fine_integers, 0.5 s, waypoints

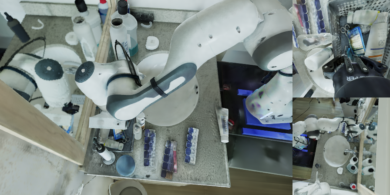R 640 178 30, -25 0 -97, 97 -1 -25, 17. Camera 518 457 788, 5 -46 -89, -99 -12 0
63973,17770,2965,-21026,-20724,2601,1699

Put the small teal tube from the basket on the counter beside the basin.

63650,17801,2496,-21181,-20729,2394,2829
